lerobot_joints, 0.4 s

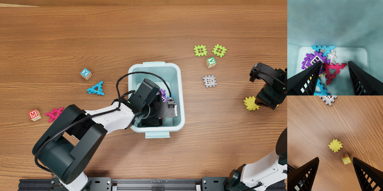R joints -25 103 76 -63 -8 -77, 305 -374 105, 6 10 -99, 77 -63 -2, 78. L joints -38 103 45 -2 15 48, 267 -22 24, 21 -52 -83, -98 -6 -21, 63. Camera 13 33 896, 34 1 -94, 0 -100 -1
{"right_j1.pos": -25.3, "right_j2.pos": 103.0, "right_j3.pos": 76.2, "right_j4.pos": -62.8, "right_j5.pos": -7.6, "right_j6.pos": -76.7, "right_grip.pos": 79, "left_j1.pos": -37.8, "left_j2.pos": 103.3, "left_j3.pos": 45.0, "left_j4.pos": -1.7, "left_j5.pos": 15.5, "left_j6.pos": 47.7, "left_grip.pos": 65}

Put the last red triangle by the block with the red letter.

{"right_j1.pos": -25.3, "right_j2.pos": 103.0, "right_j3.pos": 76.2, "right_j4.pos": -62.8, "right_j5.pos": -7.6, "right_j6.pos": -76.7, "right_grip.pos": 79, "left_j1.pos": -37.5, "left_j2.pos": 102.4, "left_j3.pos": 46.5, "left_j4.pos": -2.9, "left_j5.pos": 15.7, "left_j6.pos": 47.8, "left_grip.pos": 48}
